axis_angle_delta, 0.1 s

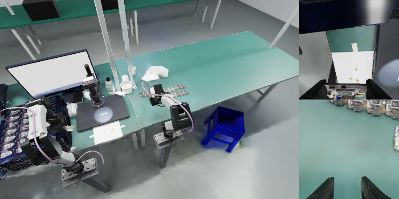R 281 -309 103, 58 7 -81, 12 -99 0, 26. L 206 310 215, -3 -15 -99, 99 -10 -2, 36. Camera -377 -16 1021, 58 -23 -78, -37 -93 0

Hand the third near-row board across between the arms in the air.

right position: 3.0 -3.1 -0.4; rotation: -0.06 -0.15 -0.99 3.0; gripper: 2.7
left position: 0.8 3.8 0.6; rotation: 0.51 -0.17 0.85 3.0; gripper: 3.0
